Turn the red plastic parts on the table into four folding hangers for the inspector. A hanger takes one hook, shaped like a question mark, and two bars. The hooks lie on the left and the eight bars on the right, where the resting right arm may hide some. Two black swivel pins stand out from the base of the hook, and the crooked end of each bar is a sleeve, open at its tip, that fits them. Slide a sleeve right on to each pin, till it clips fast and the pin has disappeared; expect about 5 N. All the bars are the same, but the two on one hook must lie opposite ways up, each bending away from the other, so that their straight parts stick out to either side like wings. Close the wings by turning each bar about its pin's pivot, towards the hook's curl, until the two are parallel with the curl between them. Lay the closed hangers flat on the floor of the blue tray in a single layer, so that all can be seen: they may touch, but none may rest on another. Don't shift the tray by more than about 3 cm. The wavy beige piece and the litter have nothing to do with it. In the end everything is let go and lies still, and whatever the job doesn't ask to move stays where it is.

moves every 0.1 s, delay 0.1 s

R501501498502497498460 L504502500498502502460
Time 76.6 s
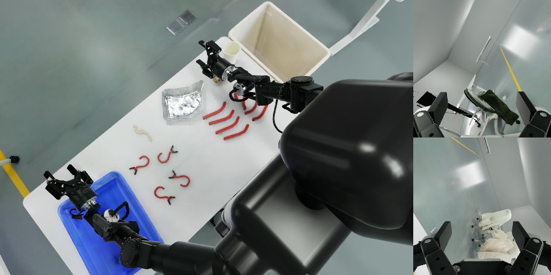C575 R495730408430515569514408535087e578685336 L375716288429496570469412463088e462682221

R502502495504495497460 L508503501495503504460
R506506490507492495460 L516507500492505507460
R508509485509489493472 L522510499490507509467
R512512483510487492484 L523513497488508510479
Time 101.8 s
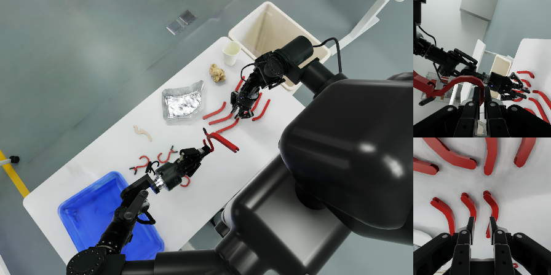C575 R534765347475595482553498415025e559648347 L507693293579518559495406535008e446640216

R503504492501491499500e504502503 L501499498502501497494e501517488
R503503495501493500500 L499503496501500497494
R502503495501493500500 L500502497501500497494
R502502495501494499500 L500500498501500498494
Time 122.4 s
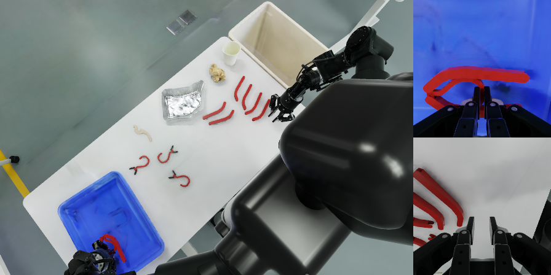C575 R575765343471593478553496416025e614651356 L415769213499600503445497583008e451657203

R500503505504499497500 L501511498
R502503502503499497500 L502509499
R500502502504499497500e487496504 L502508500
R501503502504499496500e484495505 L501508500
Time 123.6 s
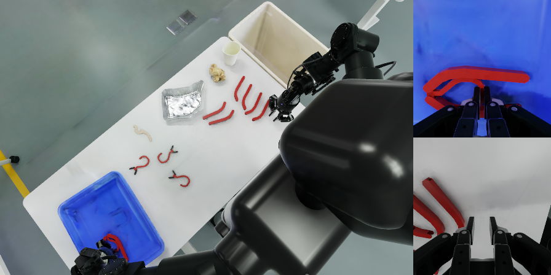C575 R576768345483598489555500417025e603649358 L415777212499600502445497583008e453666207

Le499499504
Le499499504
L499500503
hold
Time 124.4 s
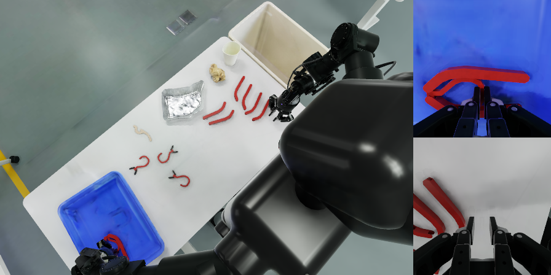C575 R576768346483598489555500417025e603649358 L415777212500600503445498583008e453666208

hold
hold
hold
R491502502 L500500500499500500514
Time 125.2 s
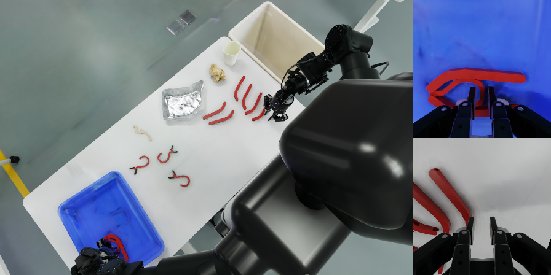C575 R569769347483598490555501416025e599651358 L416773213500600503445498584019e451661206

R482506503e483506499 L504477506499513501500
R487507502e485507499 L508480511500516500500
R489508501 L510482514501517501500
R494509500 L513484514500518501500
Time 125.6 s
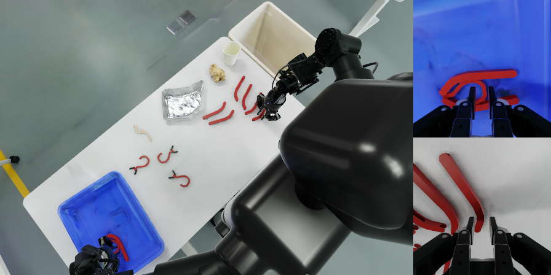C575 R563772349483598491555501416025e594654358 L421766215500600502465498594019e449650203

R498510499 L514486515500518500500
R500509498 L514488516501518500500
R500508498 L514489516500518501500
R499505498499501500474 L515490516500518501500
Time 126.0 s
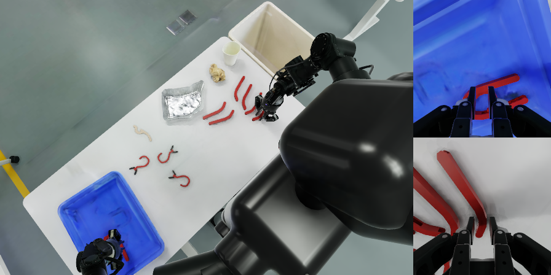C575 R563775349483598491555501416025e592656357 L427762219501600501489499599019e449644202

R500503499499501500474 L516491517500518500500
R500501499500500500487 L516492516500518500500
R500501499500500500487 L516493517501519501500
R500501499500500500487 L516494517501519501500
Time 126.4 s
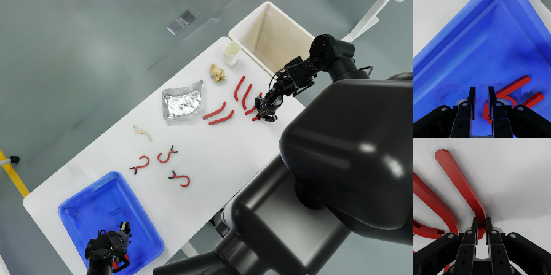C575 R563776349483598490554501416013e592657357 L435759225501600501516499599019e448640203

L517494517500518500500
L517495517500518500500
L517497518500519500500
L517498518500519500500
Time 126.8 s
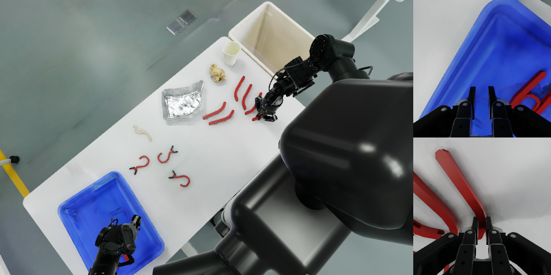C575 R563776349483598490554501416013e592657357 L443757231501600500546499589019e448638205

L518499518500519500500
L519500518500519500500
L519500518500519500500
L518501518500519500500
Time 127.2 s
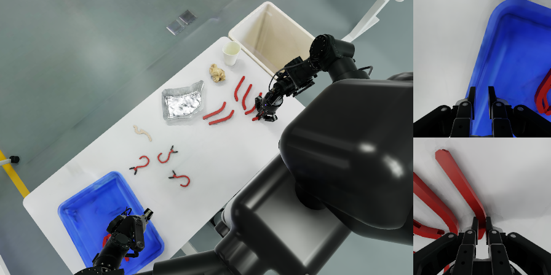C575 R563776349483598490554501416013e592657357 L449757236501600500565499576019e447638208

L517502517500519500500
L517504517500519500500
L517505517500519500500
L517505516500519500500
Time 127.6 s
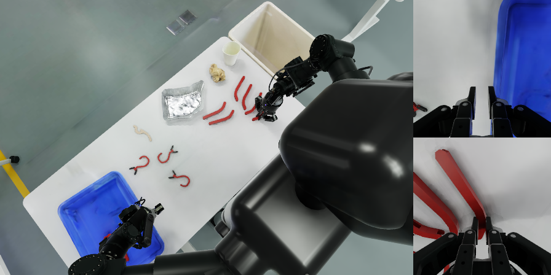C575 R563776349483598490554501416013e592657357 L455758242501600500585499552019e446640215

L516506516500519499500
L515508515500519499500
L513509515501519500500
L513509514501519500500
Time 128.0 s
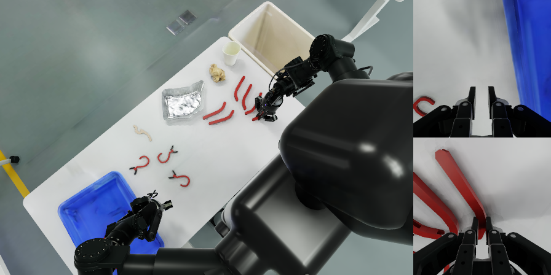C575 R563776349483598490554501416013e592657357 L460761247501600500596499527019e446644222

L512510513500519500500
L511510512500520500500
L509510511500519500500
L506506507500511500500
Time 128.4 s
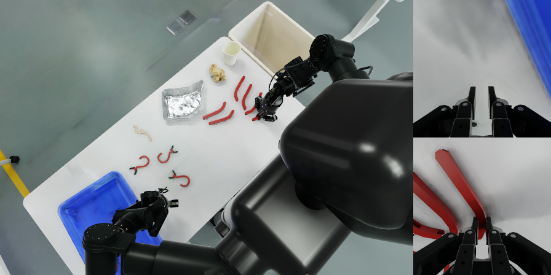C575 R563776349483598490554501416013e592657357 L463765250501600499600499503019e447646228

L505506507500510500500
L504507506500513500500
L504506506501511500500
L503505505501510500500
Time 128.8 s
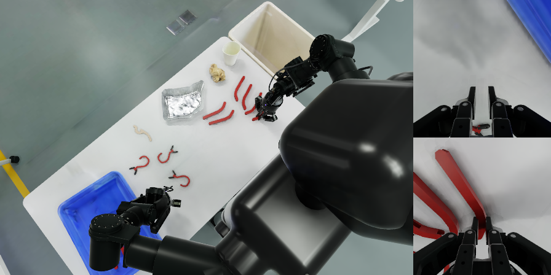C575 R563776349483598490554501416013e592657357 L464767252501600499599499486019e448649233

L502505504500511500500
L502505504500511500500
L502503504501508500500
L502503504501511500500
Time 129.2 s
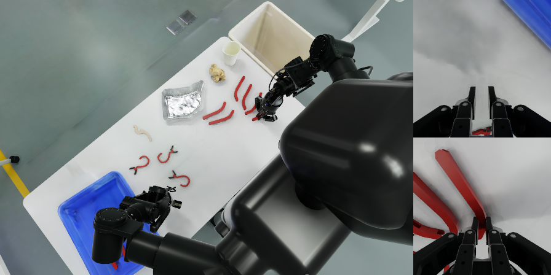C575 R563776349483598490554501416013e592657357 L464770253501600498596499471019e449650236

L502504504501515500500
L502503505501513500500
L501501504501510500500
L501500503501506500500
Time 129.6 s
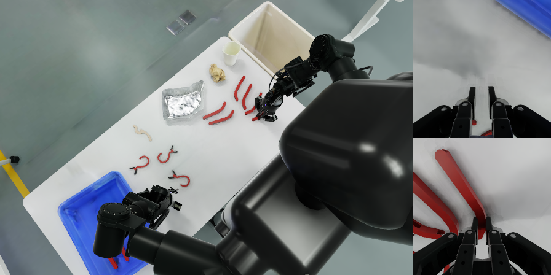C575 R563776349483598490554501416013e592657357 L463771254500600499590499455019e450650239

L501500502
L501500502
hold
hold
hold
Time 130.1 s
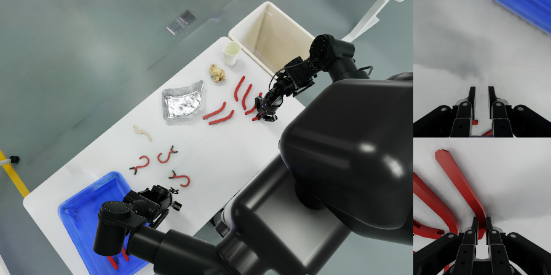C575 R563776349483598490554501416013e592657357 L463771254500600499588500453019e450650240

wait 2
R500491499 L506497507
R500482499 L511494514
R498474502501497500490 L516495520
R496472502502495500490 L518496521
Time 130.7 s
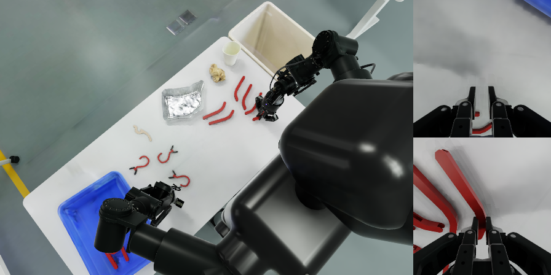C575 R562770348483598490556501417013e593652358 L467769259500600499588500453019e451650243

R491472500503493500490 L521499520
R488473499503491500490 L521502519
R485474498503489501490 L521505517
R484474498504489500490 L521507515
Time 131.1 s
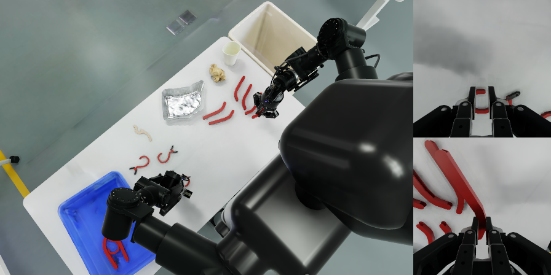C575 R558759347484598492566504425013e592643359 L475770267500600500588500453019e455653248

R484476497504489500490 L519509512
R483478497503489501490 L516511509
R486482497503491500490e483480497 L512512505
R488484498503493500490e481481496 L510512503
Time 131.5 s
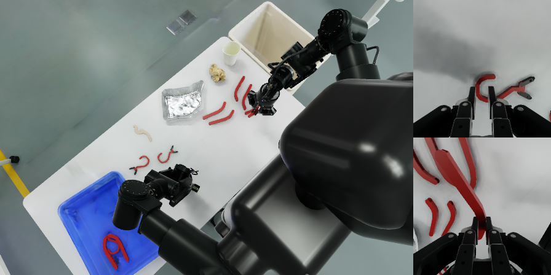C575 R553751345485599494574507434013e589636359 L481773272500600500588500452019e458657252

R491490499501495501490 L506507501
R492492499501496501490 L504507500
R494492499502496499490 L501508500e501511495
R495493499501496500490 L501507499e500510494
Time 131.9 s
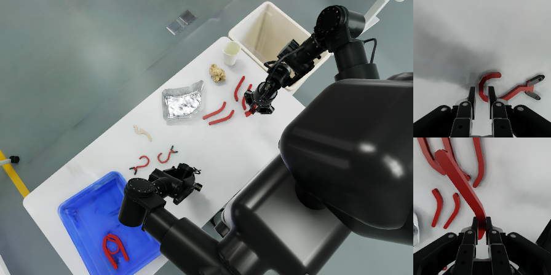C575 R550746345486599495579508439013e585631358 L483777273500600500588500452019e460660253

R495494499501497500490 L500507496
R496495499501497500490e489491496 L500506498
R495495498e488491496 L501505498
R496497499 L501503498
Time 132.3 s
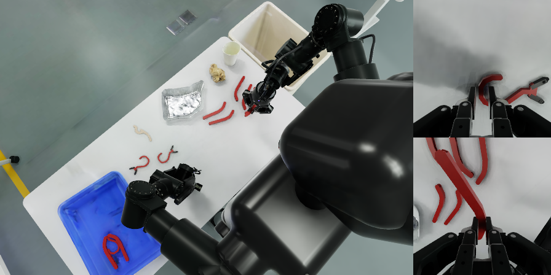C575 R549745344486599496581509442013e582629357 L483779273500600500588500452019e460663252

R497497499500498500490 L500502499499500500482
R497496499501497500490 L500502500500500500482
R496495499501497500490 L501501499500500500492e498505493
R498497500 L501501499500500500493e498506492
